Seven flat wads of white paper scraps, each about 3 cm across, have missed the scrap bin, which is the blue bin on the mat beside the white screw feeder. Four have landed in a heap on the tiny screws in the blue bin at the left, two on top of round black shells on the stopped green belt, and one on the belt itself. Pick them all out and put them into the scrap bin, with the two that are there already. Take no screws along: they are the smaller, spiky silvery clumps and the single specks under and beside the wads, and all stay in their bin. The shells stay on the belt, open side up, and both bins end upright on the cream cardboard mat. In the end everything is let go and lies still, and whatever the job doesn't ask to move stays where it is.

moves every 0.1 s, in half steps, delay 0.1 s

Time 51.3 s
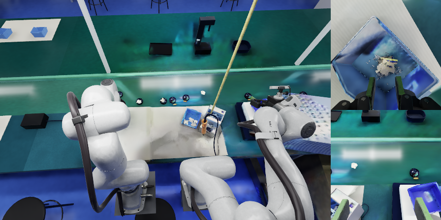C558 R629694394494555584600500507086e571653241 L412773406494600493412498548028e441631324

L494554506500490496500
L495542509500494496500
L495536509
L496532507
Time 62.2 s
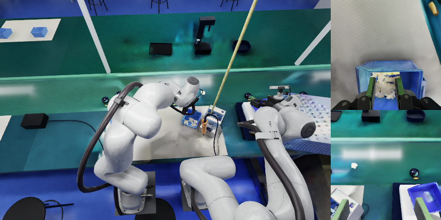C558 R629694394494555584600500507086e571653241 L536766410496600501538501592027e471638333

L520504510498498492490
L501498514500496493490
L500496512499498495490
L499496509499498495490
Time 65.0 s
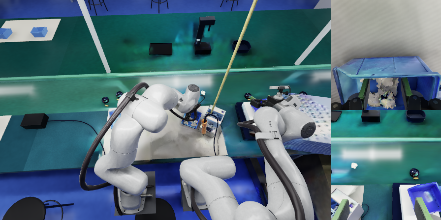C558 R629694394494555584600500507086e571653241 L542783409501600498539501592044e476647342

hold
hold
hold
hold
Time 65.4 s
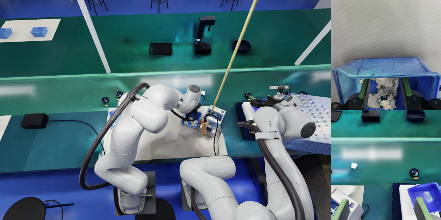C558 R629694394494555584600500507086e571653241 L542783410500600500539500592044e477647342

hold
L496468495
L492438490
L491406488
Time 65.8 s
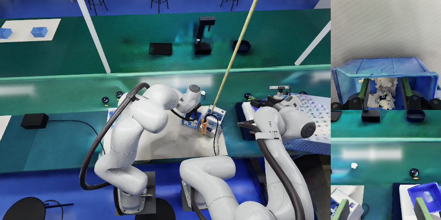C558 R629694394494555584600500507086e571653241 L542782410500600500538500592044e476646341

L489380484
L491404480
L490438478
L491474476494502499500
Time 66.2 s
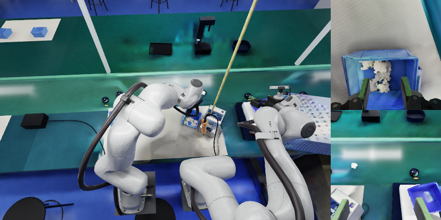C558 R629694394494555584600500507086e571653241 L542769412499600503538498592044e474641336

L490496473492502498500
L490504473492502498500
L491502476492502498500
L492498481494502499500
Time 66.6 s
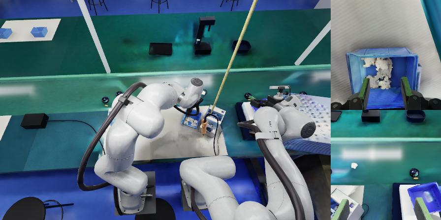C558 R629694394494555584600500507086e571653241 L542767410499600502538498593044e473640334

L495494490
L497492493
L498492496
L499496497
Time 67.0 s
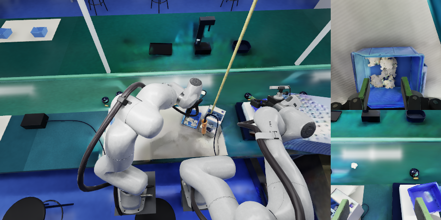C558 R629694394494555584600500507086e571653241 L541767409500600500538500592044e472639334

hold
hold
hold
L468502518502496501500e492498502
L380500556505484508500e468490499
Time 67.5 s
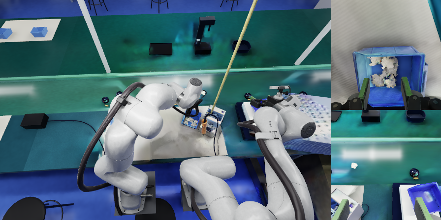C558 R629694394494555584600500507086e571653241 L540767408500600500538500592044e471639334

L253498597508470514500e435476491
L276496585508474514500e441478490
L189490579510466518500e421468476
L286490542508476514500e447476475
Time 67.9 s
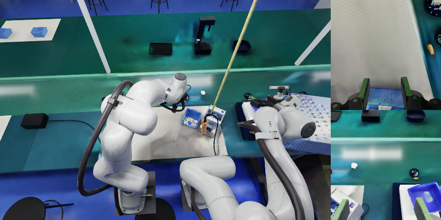C558 R629694394494555584600500507086e571653241 L511767420494600500525502597044e464637334

L208486523509466517500e431468459
L297488509509476512500e453476465
L221488482507466516500e438472451
L188488448506460517500e434470439
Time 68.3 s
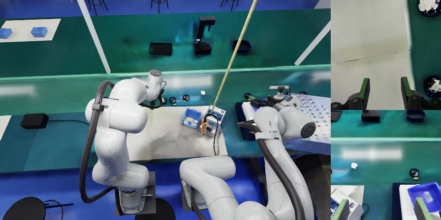C558 R629694394494555584600500507086e571653241 L471766424487599499508502600044e454633330

L261490452506470513500e451476450
L284490436505472510500e457478446
L358490445505482508500e476484455
L420494466505490508500e488490469
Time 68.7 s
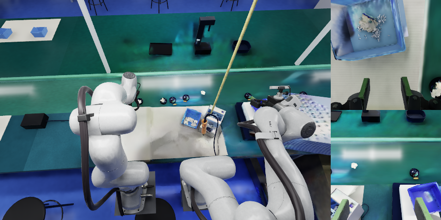C558 R629694394494555584600500507086e571653241 L431765416482598495489503599044e446630323

L468496488506498506500
L495498504507502504500
L503498511507504504500
L500498512505502503500
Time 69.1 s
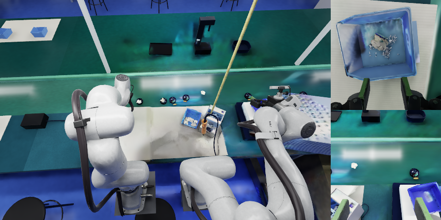C558 R629694394494555584600500507086e571653241 L424764411481598494485503599044e445629320

L500498512505502503500
L498498511
L499500506
L498500503
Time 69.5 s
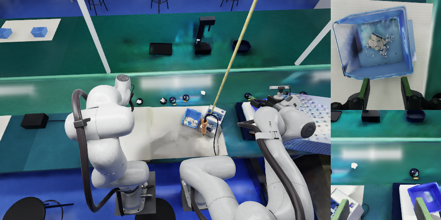C558 R629694394494555584600500507086e571653241 L424764412480598497487501599044e445629320

hold
hold
hold
hold
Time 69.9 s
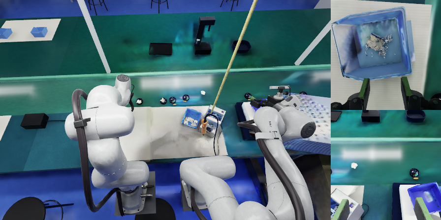C558 R629694394494555584600500507086e571653241 L424764413480598497486500599044e445629320

hold
hold
L497502498500492500485
L493502496500484500485
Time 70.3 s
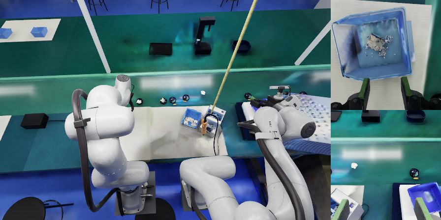C558 R629694394494555584600500507086e571653241 L424764413480598497485500599042e445629320

L485504493501474498488
L482504491500464496500
L479506488500458496500
L480508486500454493500
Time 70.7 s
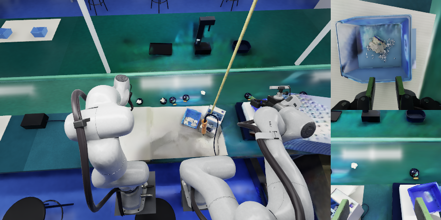C558 R629694394494555584600500507086e571653241 L421764412480598497473498596028e444629320

L480512486498452492500
L480514486498450492500
L480518486498450492500
L479520488498450492500
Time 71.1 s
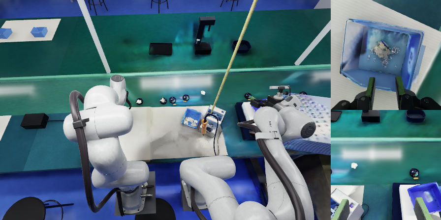C558 R629694394494555584600500507086e571653241 L418765410483598495451497587028e443629320

L479524488499450490500
L479526488499450490500
L478536489499450490500
L478544489499450490500
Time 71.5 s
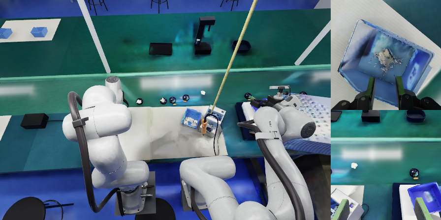C558 R629694394494555584600500507086e571653241 L414767407488599492431497573028e442630322

L481562493500458493500
L484574495500466493500
L491566499499478495500
L496562500499486495500
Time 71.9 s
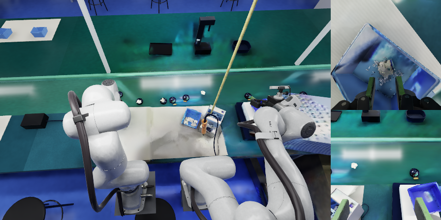C558 R629694394494555584600500507086e571653241 L411774405492599490418499558028e441631326

L498554503500492496500
L499542506500494496500
L500536504500496496500
L500532504
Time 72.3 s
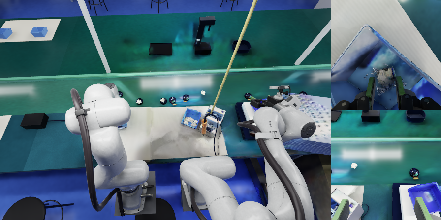C558 R629694394494555584600500507086e571653241 L411781405492599490417499555028e440634331

L500524504
L500518504500496496515
L500514504500496496515
L501510505500496496512
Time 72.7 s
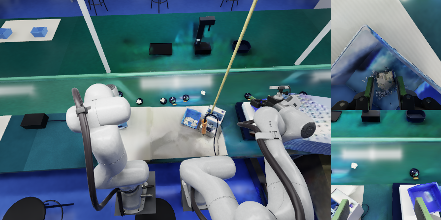C558 R629694394494555584600500507086e571653241 L411783404492599490416499555036e440635332

L501510505
L501510505
L501510505
L501508505
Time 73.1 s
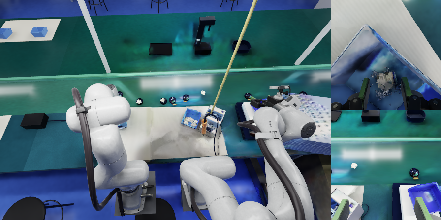C558 R629694394494555584600500507086e571653241 L411784404493599490415500553044e439635333

L500504507
L500500507
L500498504
hold
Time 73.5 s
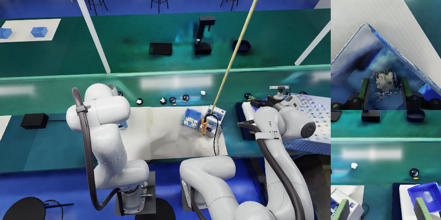C558 R629694394494555584600500507086e571653241 L411785405494599490415500553044e439636334

hold
hold
hold
hold
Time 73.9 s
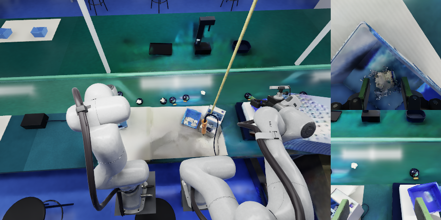C558 R629694394494555584600500507086e571653241 L411785405494599490416501554044e439636334

L499504497
L499510497
L500516496
L499520497
L498518499
L499514502
L498512503
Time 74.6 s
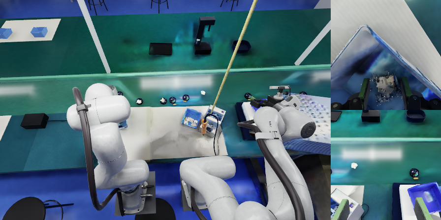C558 R629694394494555584600500507086e571653241 L411787404495599489416501553044e439636335

L497508505
L497506505
L497504505
L497504505
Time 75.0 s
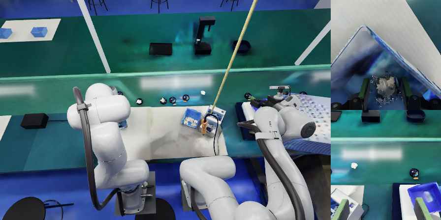C558 R629694394494555584600500507086e571653241 L411788404495599489416502554044e438637336

L497504505
L498504503
hold
hold
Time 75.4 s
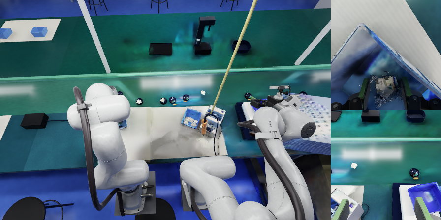C558 R629694394494555584600500507086e571653241 L410788405494599489416501554044e438637336

hold
hold
L500498500500500500460
L500498500500500500460
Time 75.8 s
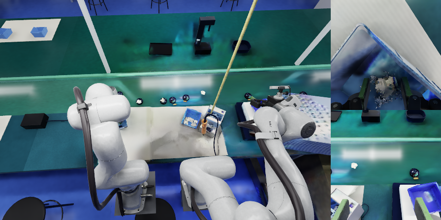C558 R629694394494555584600500507086e571653241 L410788405494599490416501553042e438637336

L500498500500500500460
L503500499500500500469
L504500498500500500470
L504500498500500500470
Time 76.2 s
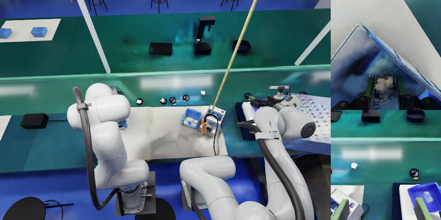C558 R629694394494555584600500507086e571653241 L410788405494599490415501553030e438637336

L503500499500500500470
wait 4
L506468494
L510436492
L512410491499514502490
L513392489496528502490
L512394484495540504490
L508404479496546507490
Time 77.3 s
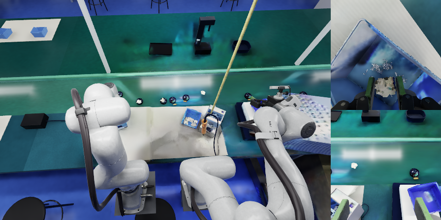C558 R629694394494555584600500507086e571653241 L412779407494599491420501559030e440634330

L505418475496548507490
L504428474495550509490
L504434474495550509490
L504436474495550509490
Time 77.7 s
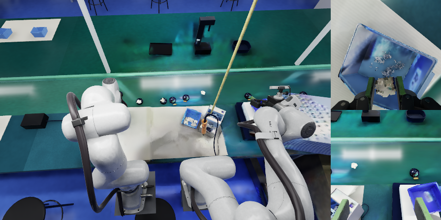C558 R629694394494555584600500507086e571653241 L413768406490599492436499577030e442629321

L503436476495550509490
L503436476495550509490
L503438476495550509490
L501440475495548509490
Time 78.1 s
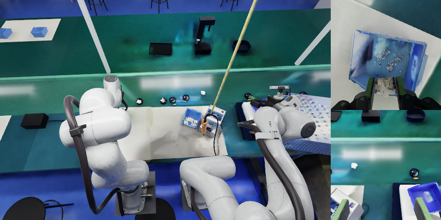C558 R629694394494555584600500507086e571653241 L414760406486599494457499590030e443627314

L501442475494548510490
L500444477494548510490
L499458478497536510490
L496470479498522508490
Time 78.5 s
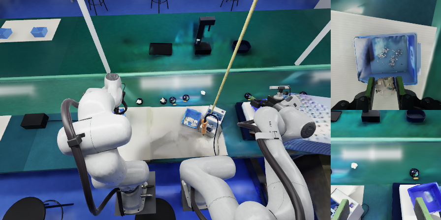C558 R629694394494555584600500507086e571653241 L415753405482598497479499598030e444626308

L493482480497510505490
L492488481497506505490
L491490483497504505490
L493490484497502505490
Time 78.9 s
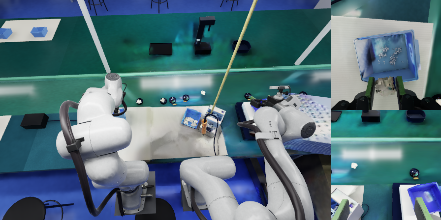C558 R629694394494555584600500507086e571653241 L416751404482598498485499599030e445625305

L494490487
L496492491
L497496493
L499500497
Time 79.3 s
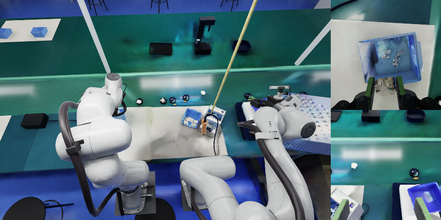C558 R629694394494555584600500507086e571653241 L415750403480598497486500599030e445625304

hold
hold
hold
hold
hold
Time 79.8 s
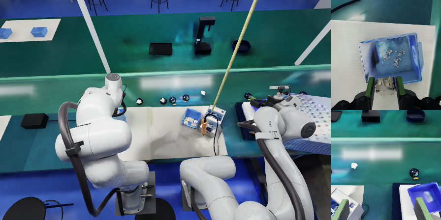C558 R629694394494555584600500507086e571653241 L415750402480598497486500599030e445625303

hold
hold
hold
hold
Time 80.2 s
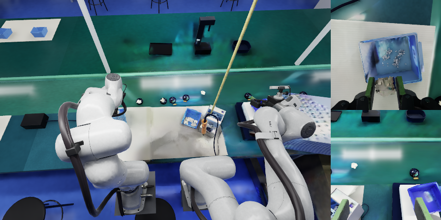C558 R629694394494555584600500507086e571653241 L415750402479598497486500599030e445625303

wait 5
L498498503
L498498503
L498498503
L525500524500508500490e502502515
L606506573501524498490e512508549
L732520627500550496490e533518597
L710522612500544496490e530518590
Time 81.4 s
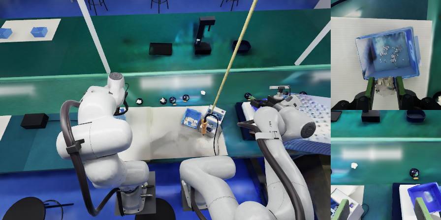C558 R629694394494555584600500507086e571653241 L422750406479598499492499600030e446625306

L824546617497556489490e552532622
L732542576496538488490e538528595
L849556560494554483490e574546614
L766544538495540485490e560538587
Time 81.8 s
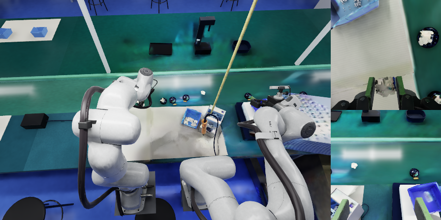C558 R629694394494555584600500507086e571653241 L462754421481598504519499598030e452628318

L872558494491554480490e592556595
L762546487491538483490e568544569
L830554439487546478490e592558569
L726538454489532484490e564544548
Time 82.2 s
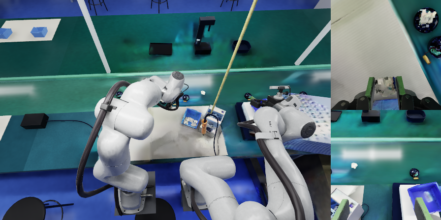C558 R629694394494555584600500507086e571653241 L511761419489599506544500590030e464634329

L752540422488534481490e574550544
L704532424487528483490e562544533
L639520448489518487490e541532525
L574510477492508490490
